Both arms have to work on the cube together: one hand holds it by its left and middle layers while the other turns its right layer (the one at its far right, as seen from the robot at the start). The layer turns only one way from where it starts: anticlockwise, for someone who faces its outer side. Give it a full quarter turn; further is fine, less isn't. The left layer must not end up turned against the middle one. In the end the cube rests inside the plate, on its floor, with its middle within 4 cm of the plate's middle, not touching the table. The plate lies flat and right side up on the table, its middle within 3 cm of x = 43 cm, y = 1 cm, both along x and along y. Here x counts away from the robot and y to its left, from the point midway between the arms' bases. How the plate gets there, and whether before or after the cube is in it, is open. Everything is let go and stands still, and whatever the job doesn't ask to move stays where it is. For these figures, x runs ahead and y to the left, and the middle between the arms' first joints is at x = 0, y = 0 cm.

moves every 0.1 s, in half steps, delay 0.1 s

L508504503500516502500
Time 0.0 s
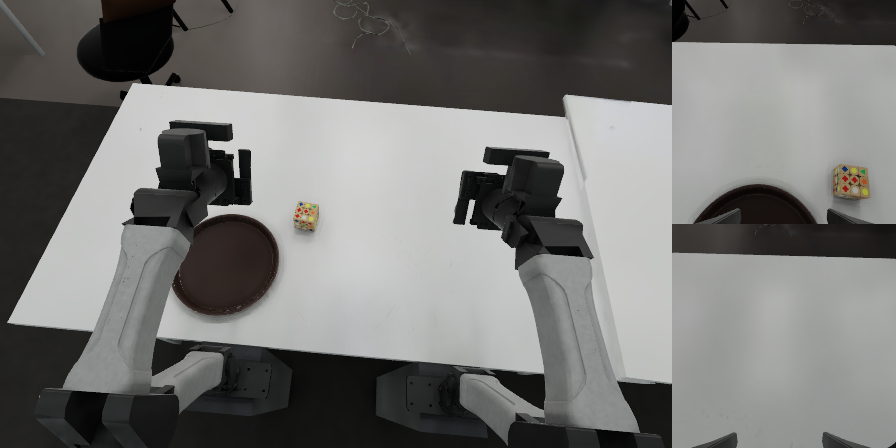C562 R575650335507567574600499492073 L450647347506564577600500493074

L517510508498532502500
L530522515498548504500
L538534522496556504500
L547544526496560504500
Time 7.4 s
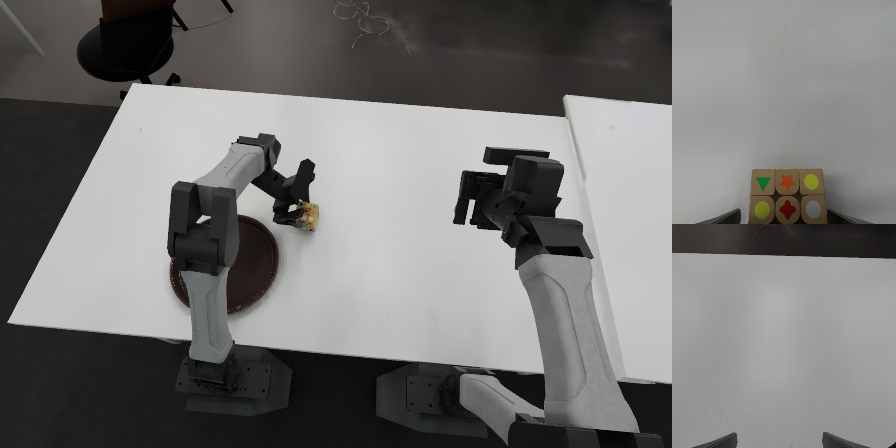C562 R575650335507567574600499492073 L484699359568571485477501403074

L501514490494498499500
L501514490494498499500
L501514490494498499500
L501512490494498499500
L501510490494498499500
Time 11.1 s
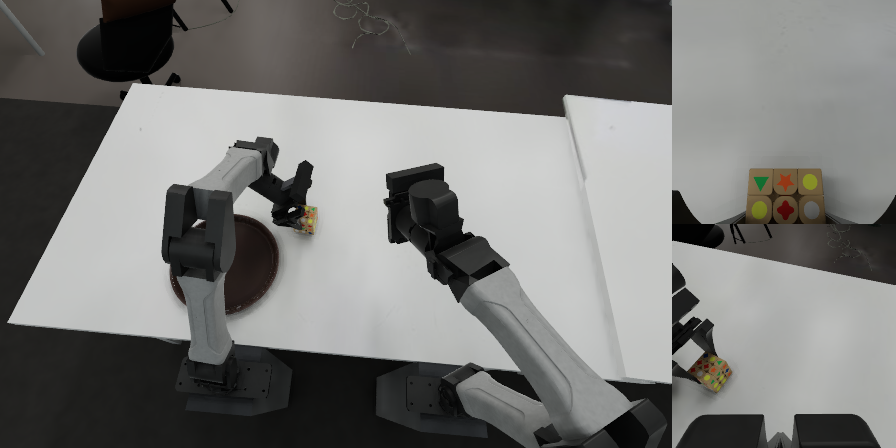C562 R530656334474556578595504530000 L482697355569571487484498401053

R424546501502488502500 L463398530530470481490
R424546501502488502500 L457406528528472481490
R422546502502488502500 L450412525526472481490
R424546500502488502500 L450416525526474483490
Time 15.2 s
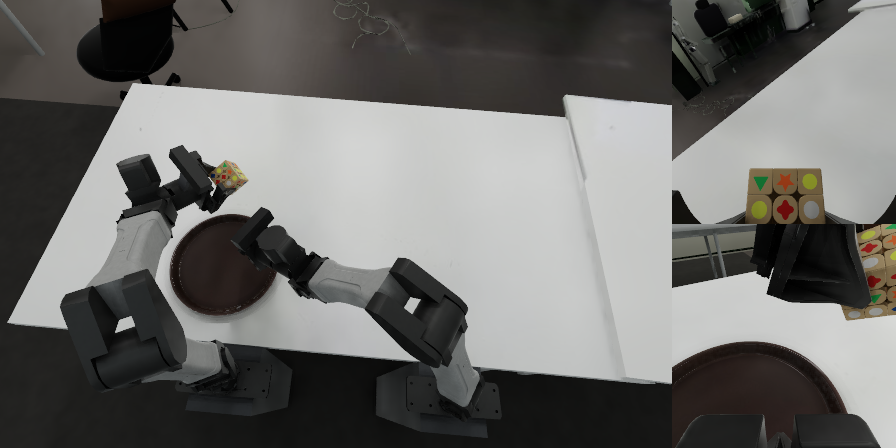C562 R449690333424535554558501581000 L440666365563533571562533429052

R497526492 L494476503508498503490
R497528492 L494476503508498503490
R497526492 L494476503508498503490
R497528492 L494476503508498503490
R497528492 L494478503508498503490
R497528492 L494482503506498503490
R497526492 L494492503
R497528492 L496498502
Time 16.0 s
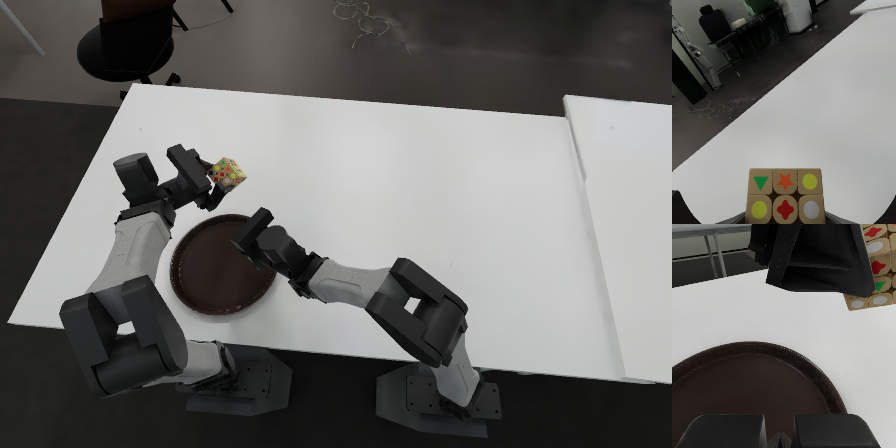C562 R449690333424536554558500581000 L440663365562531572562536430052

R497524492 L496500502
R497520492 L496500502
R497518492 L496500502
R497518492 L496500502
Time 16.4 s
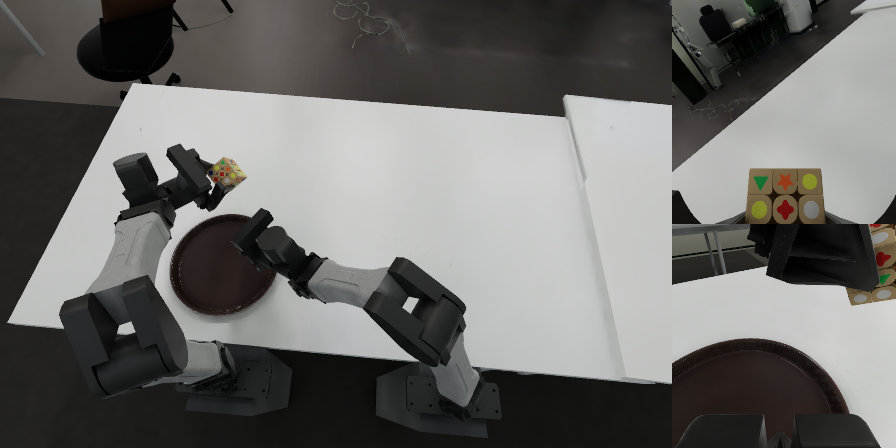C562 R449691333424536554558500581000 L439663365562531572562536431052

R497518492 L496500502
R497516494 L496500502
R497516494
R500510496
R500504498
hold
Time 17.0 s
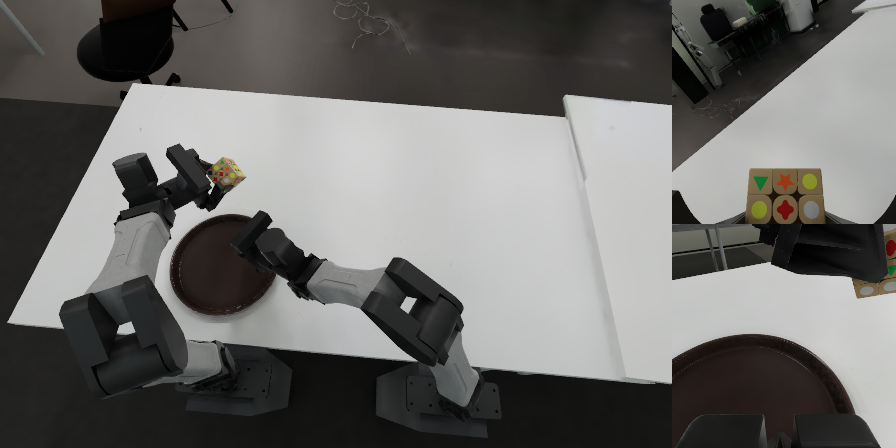C562 R449693332424537553557500582000 L439663365562531572563536431052

hold
R513510507500502500500
R523518514500504498500
R540540522500508498500
R555566527498510496500
R553566525495510494500
R542566520495508494500
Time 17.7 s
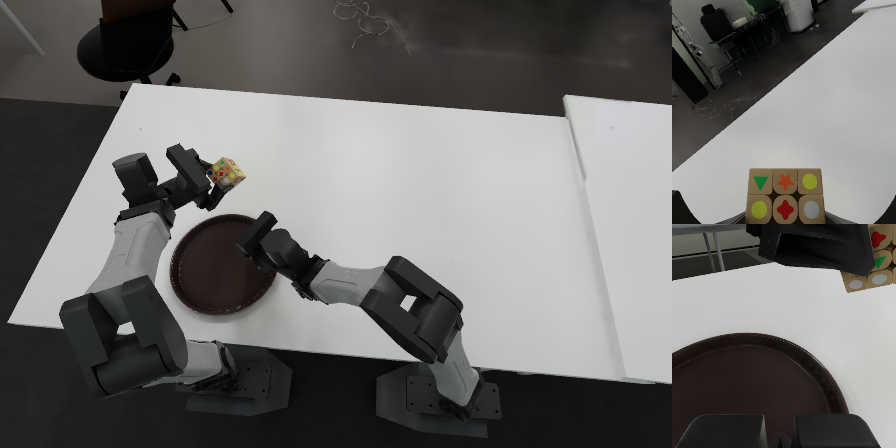C562 R451696334425536555559500581000 L439663365562531572563536431052

R527552511498506498500
R519532506
R516524502
R520530504
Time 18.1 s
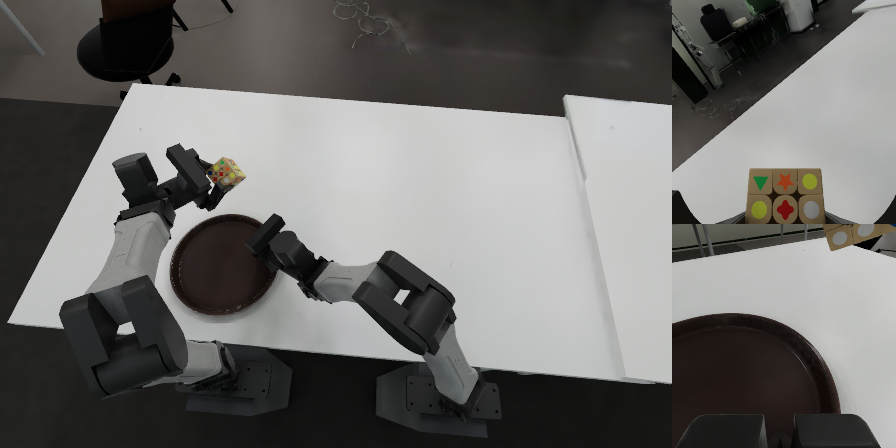C562 R454702336427538556561500579000 L439663365562531572563536431052

R525540506498506498500
R548548513498510498500
R570552521496516496500
R595548531493522495500
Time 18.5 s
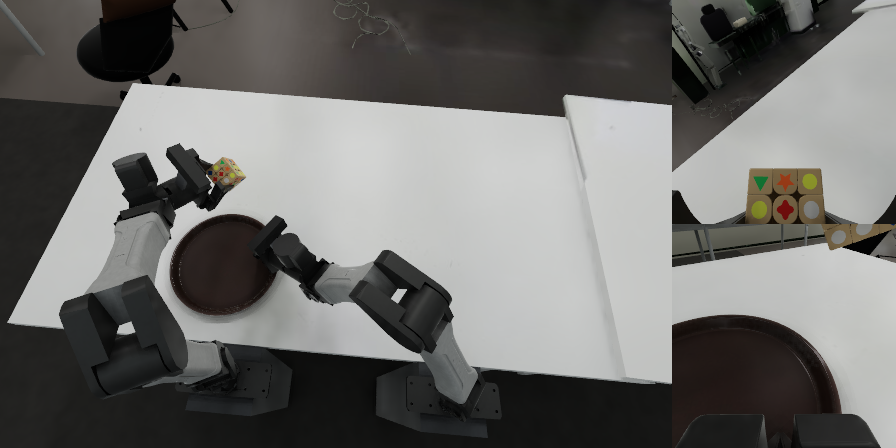C562 R454702337425534557561500579000 L439663365562531572563536431052

R616552537491526491500
R620554534488528485500
R628558532484530483500
R632560529482532482500
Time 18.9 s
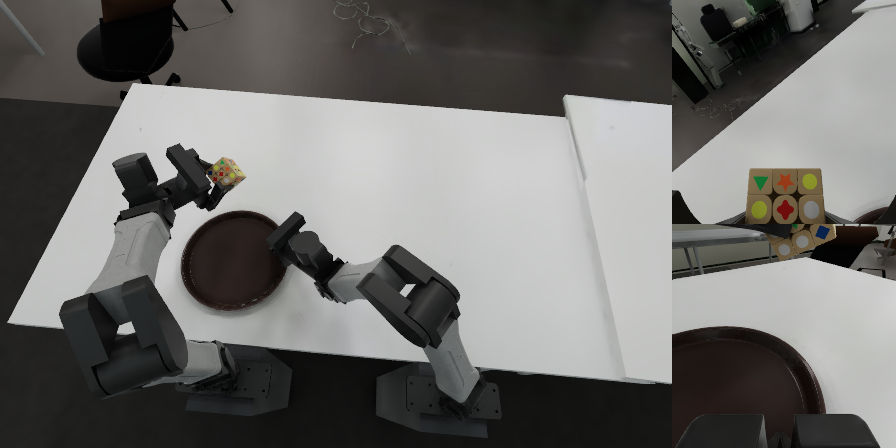C562 R463701342427528563566500575000 L439663365562531572563536431052

R623562524482530482500
R629564525482532482500
R633564525480532482500
R627566520480530480500
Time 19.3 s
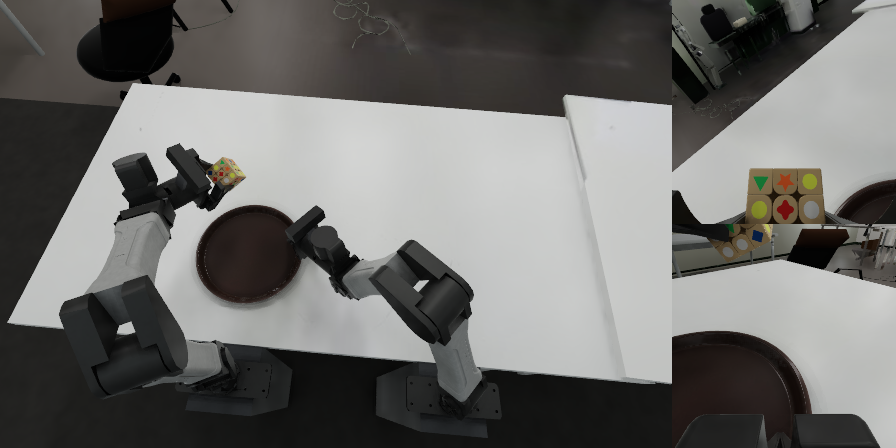C562 R474700348433526570572501569000 L439663365562531572563536431052

R633568519478532480500
R635570519478532480500
R628570511478530480500
R632570513476532480500
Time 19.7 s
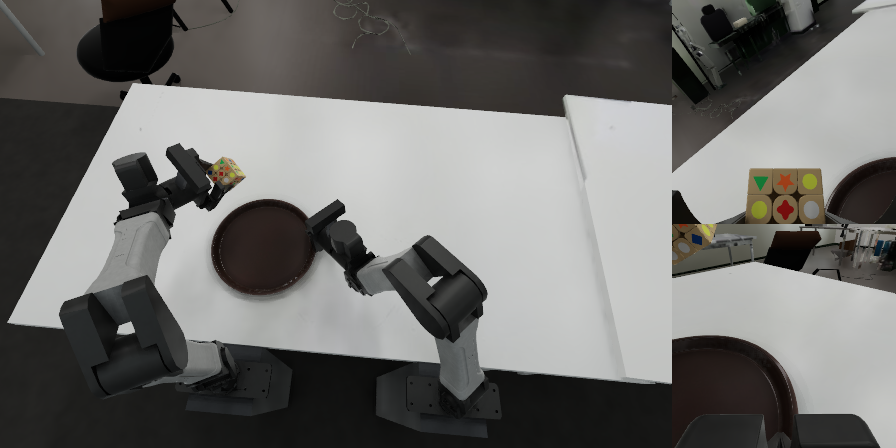C562 R486700354440525576579502562000 L439663365562531572563536431052

R636572513476532480500
R627572508476530480500
R631572507474532480500
R631572507474532482500
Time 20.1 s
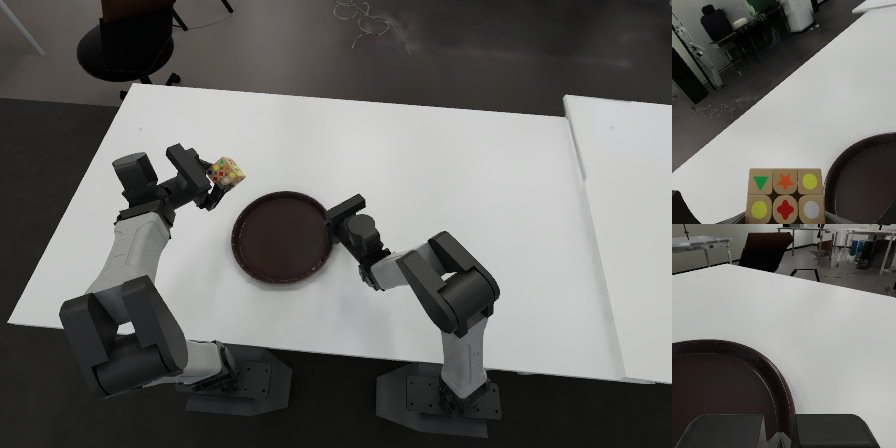C562 R498700359448525581584502554000 L439663365562531572563536431052

R623570502474530482500
R629570503474530482500
R631570503474532482500
R622570498472530483500
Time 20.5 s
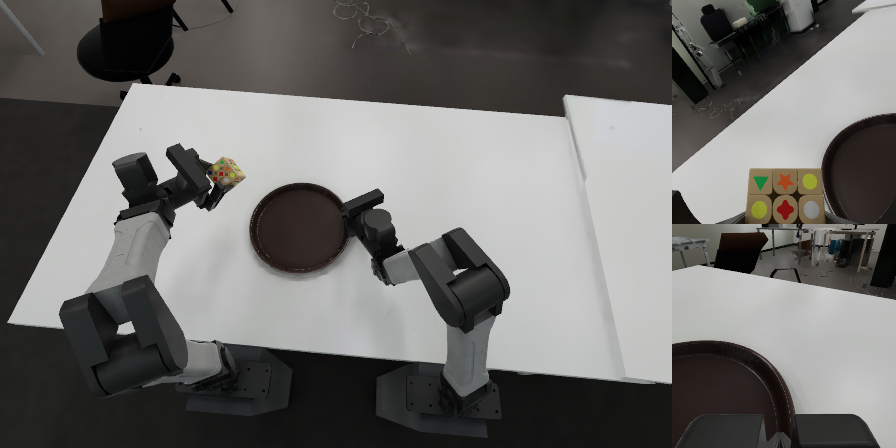C562 R510700365456525586589502545000 L439663365562531572563536431052

R626570498472530485500
R628570497472530485500
R620570494473528487500
R618570494473530487500
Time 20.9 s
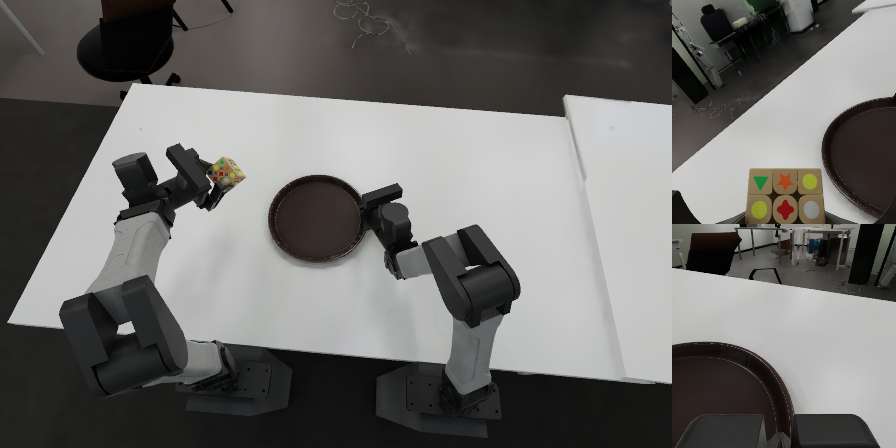C562 R523700370465525590593502536000 L439663365562531572563536431052

R616570493471528487500
R599566488473526489500
R589562485471524489500
R564534478473520489500
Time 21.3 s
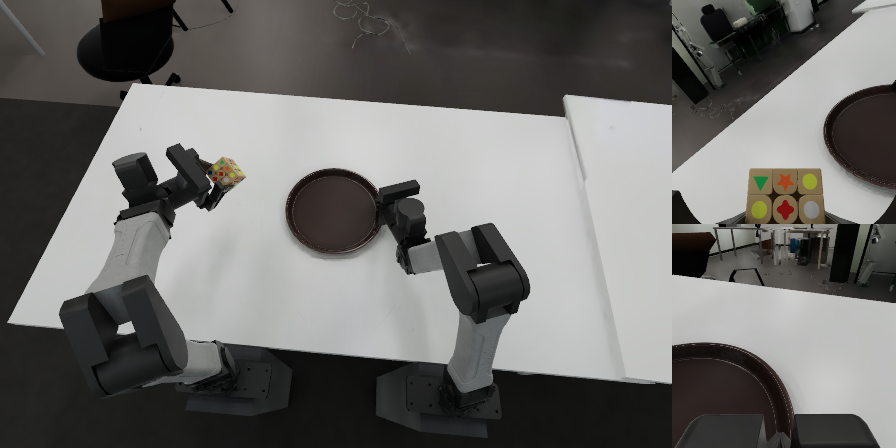C562 R534700374472526593596502528000 L439663365562531572563536431052

R545512471473516489500
R539504468473514491500
R525494471468502499500
R512486475465488510500
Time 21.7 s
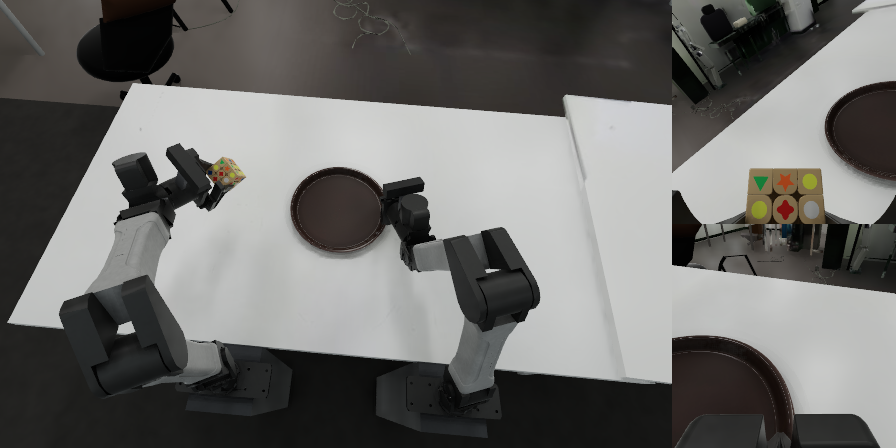C562 R537700372476534591597501525000 L439663365562531572563536431052

R506480475467486513500
R499478474471486515500
R491482469475488513500
R489486471479488512500
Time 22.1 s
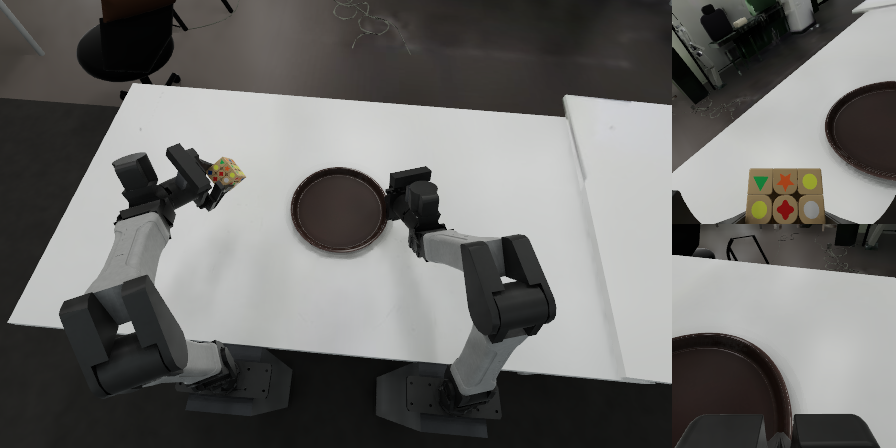C562 R538696371470543585595508530000 L439663365562531572563536431052

R493484475483492510500
R498478478485494510500
R500470482489496509500
R501468486491496509500
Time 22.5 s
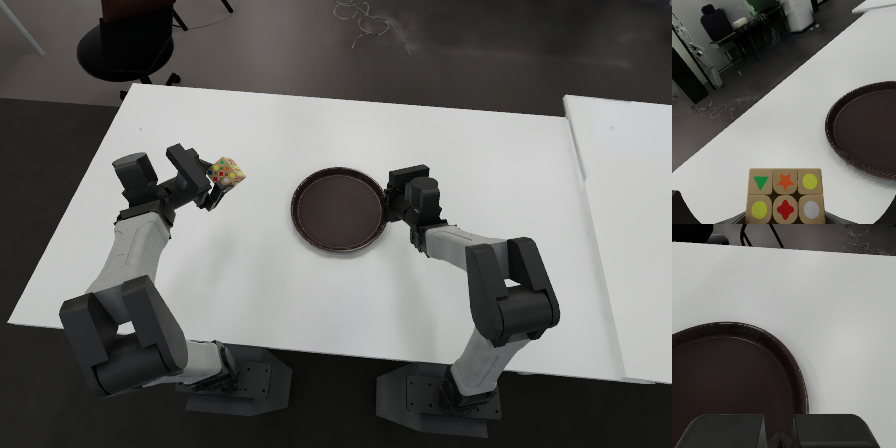C562 R535697368463549579593515534000 L439663365562531572563536431052

R505470489495498509500
R507476493497500506500
R509482493
R508480495
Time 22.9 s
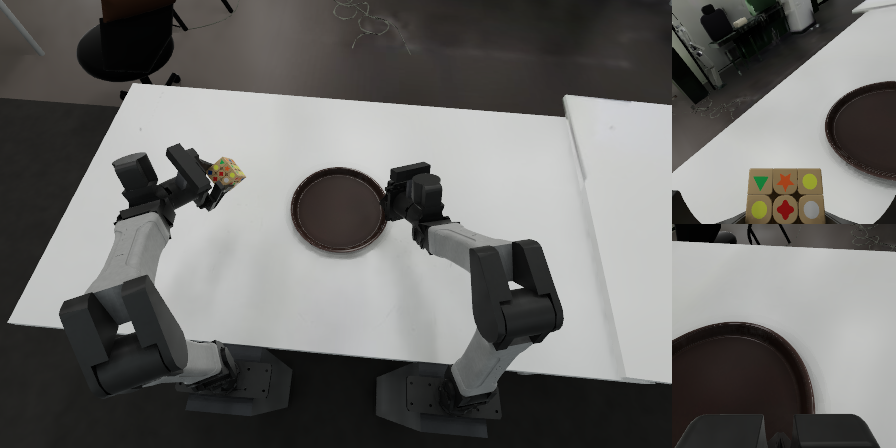C562 R535695367460550577591518536000 L439663365562531572563536431052

R508478495
R510478497
R510478497
R510478497
R510478497
R510478497
R510478497
R508480499
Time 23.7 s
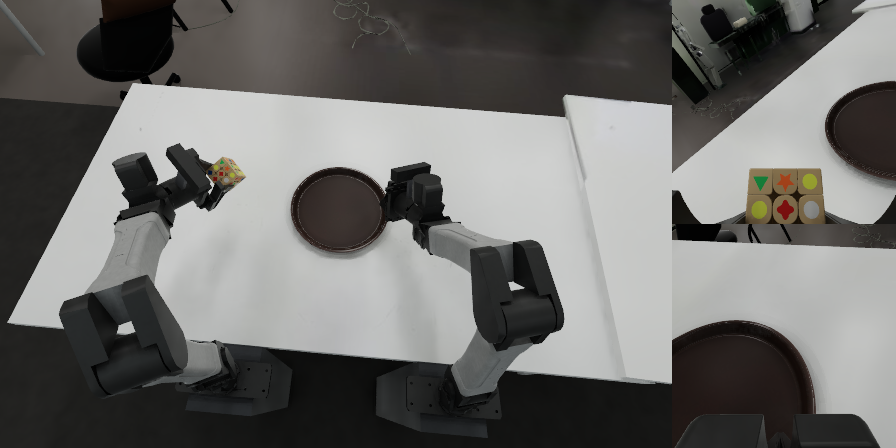C562 R535695367460550576591518536000 L439663365562531572563536431052

R506488499
hold
R500504496
R500504498
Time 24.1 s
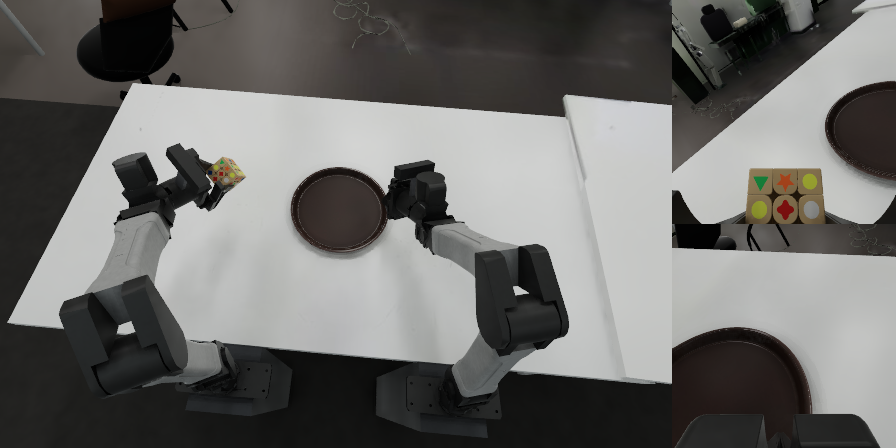C562 R536692367460549577592519535000 L439663365562531572563536431052

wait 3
R491480487489490507540
R482460476477480516540
R475438466470472523540
R470428457467468527540
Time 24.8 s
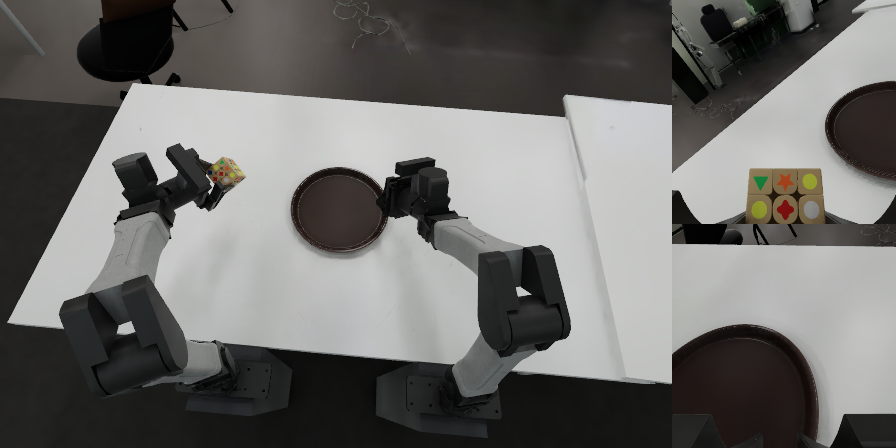C562 R535689366455552573589525538038 L439663365562531572563536431052

R464438443461464528528
R461452430455462529516
R460460424450462527500 L508500497500508500490
R460462424448462527500 L518502494500516500490
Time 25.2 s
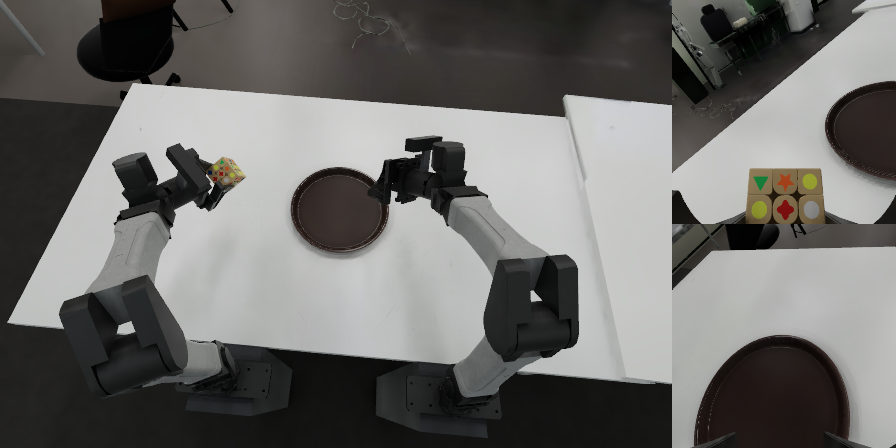C562 R530674363437552558578542547074 L439663365562531572563537431052

R458466426448460527500 L541504488500524500490
R457476426447460529500 L562508478498528498490
R451494428446462527500 L583512470496530496490
R445502431446462527500 L601512466496530496490
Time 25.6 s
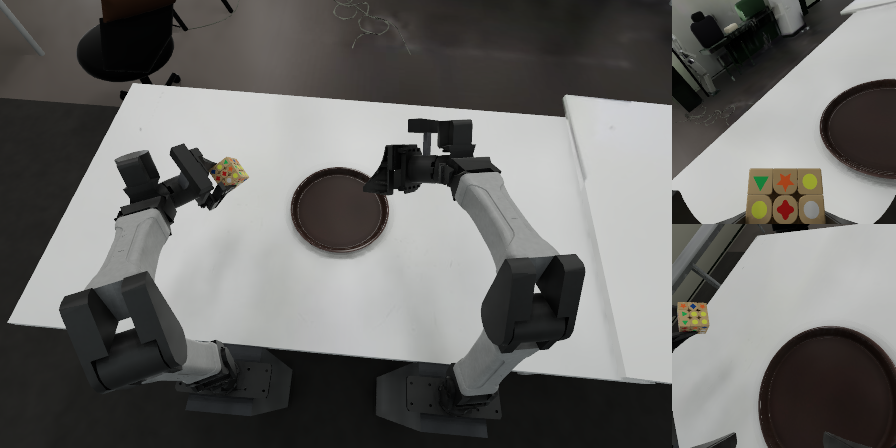C562 R524662356422550537562560551074 L442663365566531568556539427052

R454510446458470520500 L583512468496524496490
R458516458462472520500 L581514462496520496490
R458522466466472519500 L580510460498518496490
R462524478470474519500 L579506462500518496490
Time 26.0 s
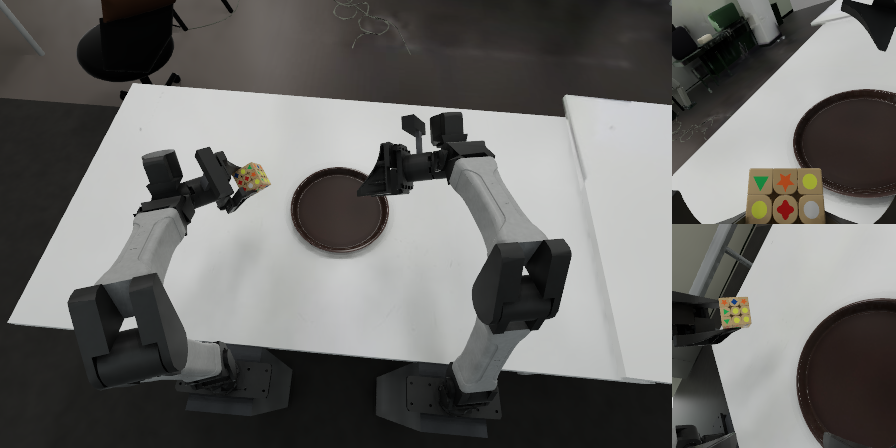C562 R519659350413546517548575545074 L455666363574532559547537420052

R472526483447494515500 L587502463502518498490
R482524484423514514500 L583502468502516498490
R489520487410526509500 L579502468500512498490
R491516493400536508500 L581504468500512498490
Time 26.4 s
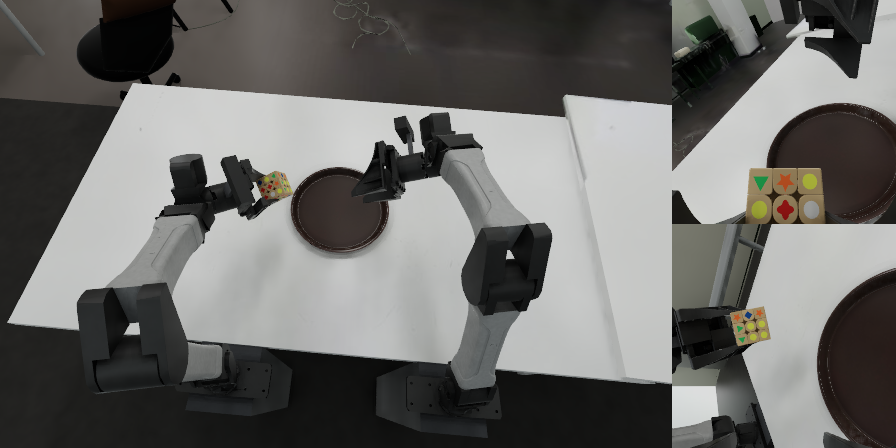C562 R516660349409541506541587527074 L469667358581531550538537415052

R492518497390542507500 L581504470500512500490
R496522500396540506500 L572504473500510500490
R498528502386546507500 L572504473500512500490
R499528506386546507500 L566506473500512498490
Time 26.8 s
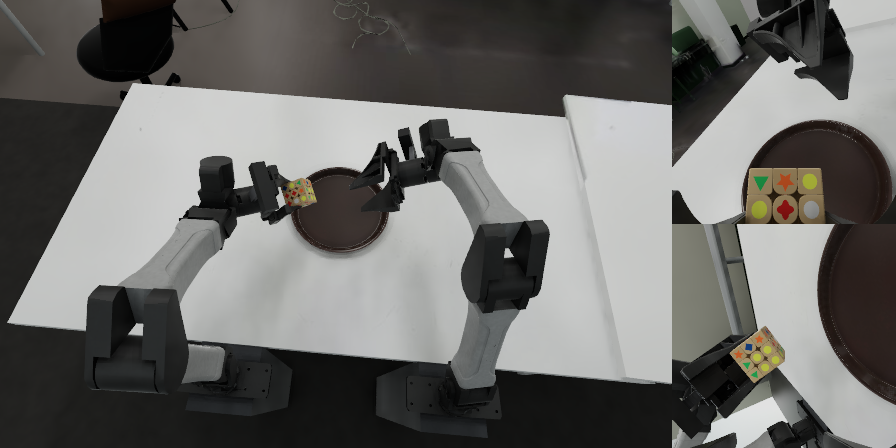C562 R515659347409541504539589477074 L482667355585531542530537412052

R499526506398542506500 L558510474498510498490
R497516508404540505500 L550514477498510498490
R497508508410538505500 L542518480496510500490
R497506506416536504500 L534522483494510501490
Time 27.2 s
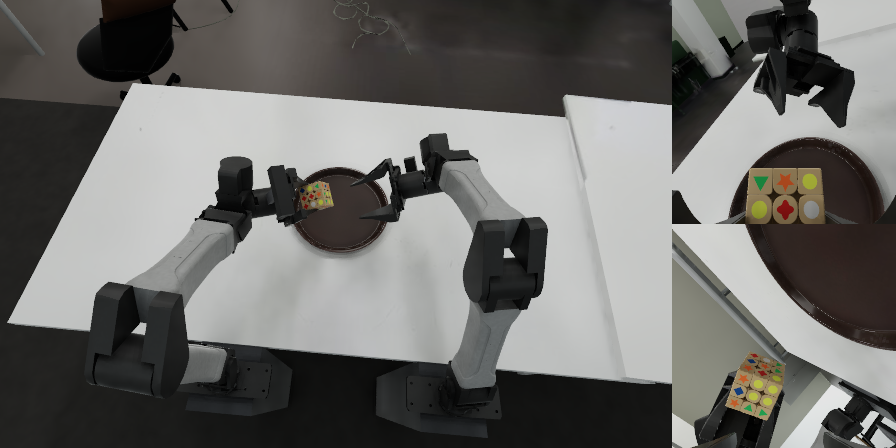C562 R514662347409541502528564429074 L492666352589530536523539411052

R498500504432530505500 L528522483494508501490
R492498505458520504500 L523516486496508500490
R488500505478512502500 L519508488498510500490
R484504504492506503500 L519506490498512500490
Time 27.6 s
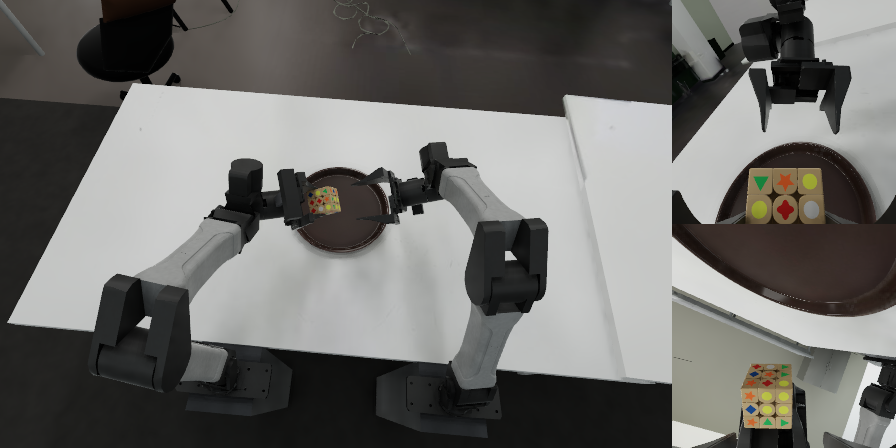C562 R514663348409541501516537409074 L496669351590531531519537409052

R484508500 L519504490498514500490
R480510498 L517500486498512500490
R476510496 L513500485498510498490
R480510496 L510504483496508498490
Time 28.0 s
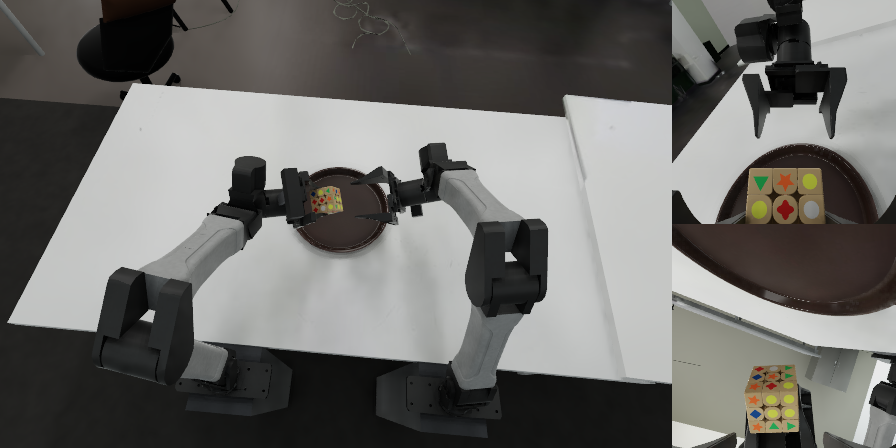C562 R513663349409541503512534407074 L497669351590531529516538409052

R485508495 L508504483496508498490
R491506495 L509504485496506498490
R493506495 L507504485496506500490
R493508493 L507504485496506500490
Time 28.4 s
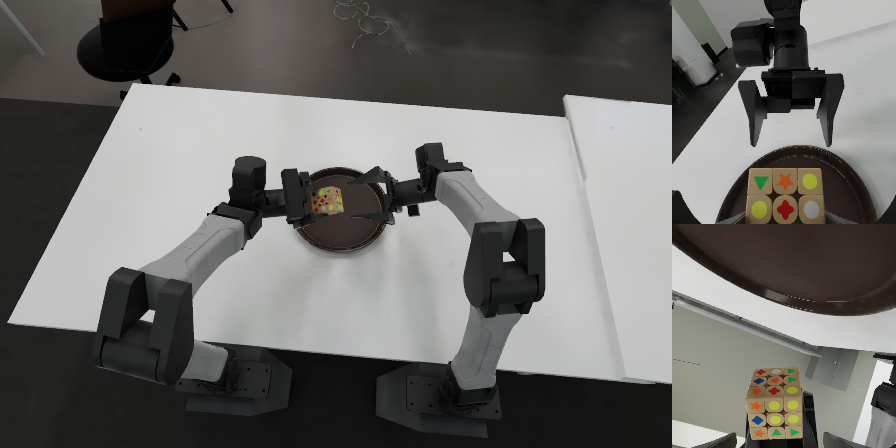C562 R512663349409540503512535407074 L498669351591531528515539409052

R493506493 L507504485496506500490
R493508493 L507504487496506498490
R493508493 L509502487496506498490
R493508493 L509502487496506498490
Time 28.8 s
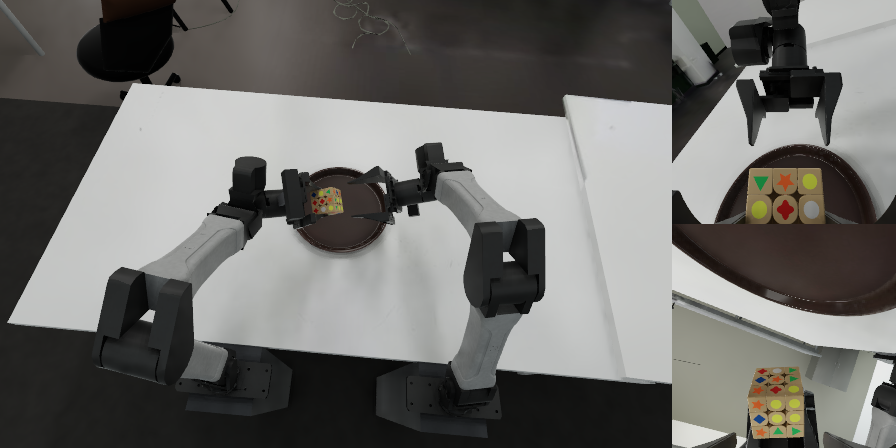C562 R512663349409540503512535407074 L498669351591531528515539409052

R493506491 L507502487496504498490
R493508491 L507502487496504498490
R493506493 L507502487496506498490
R493504495 L507502487496506498490
R493502495 L507502487496504498490
